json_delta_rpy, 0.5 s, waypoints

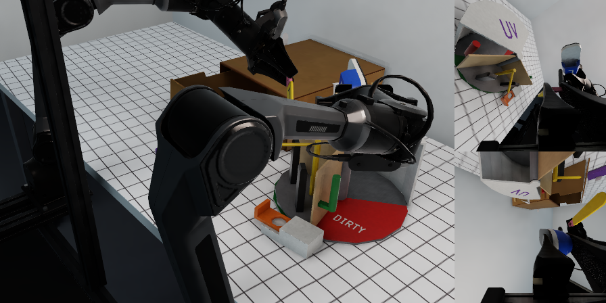R 374 -150 294, 59 77 -25, -79 61 1, 34. L 374 5 280, 22 -84 -50, -23 -55 81, 19. Camera -207 -587 626, 51 68 -53, 80 -60 0

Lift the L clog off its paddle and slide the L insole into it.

{"right": {"grip": 0.00}, "left": {"position": {"x": 62.0, "y": 7.2, "z": 30.3}, "rotation": {"roll": -22.6, "pitch": 9.0, "yaw": 0.3}, "grip": 0.00}}
